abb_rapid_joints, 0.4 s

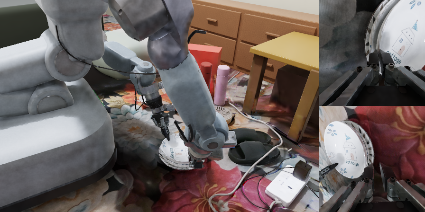R joints -65 8 -28 83 114 -27 -16, 225 -428 106, 18 44 -88, -38 -79 -48, 13. L joints 46 -83 43 -78 -105 8 -48, 260 -216 54, 13 -46 -88, 19 -86 48, 4. Camera -196 -949 758, 42 74 -53, 87 -49 0
T_ROB_R: MoveAbsJ [-65.1,8.3,-27.9,82.9,114.2,-27.1,-16.2], vmax, fine, tool0;
T_ROB_R: g_MoveTo 13.2;
T_ROB_L: MoveAbsJ [46.0,-83.3,43.1,-78.1,-104.5,7.9,-48.1], vmax, fine, tool0;
T_ROB_L: g_MoveTo 3.9;

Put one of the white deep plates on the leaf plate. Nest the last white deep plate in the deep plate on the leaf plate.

T_ROB_R: g_MoveTo 25.6;
T_ROB_L: MoveAbsJ [46.1,-83.3,43.3,-78.1,-104.2,7.6,-48.5], vmax, fine, tool0;
T_ROB_L: g_MoveTo 14.0;
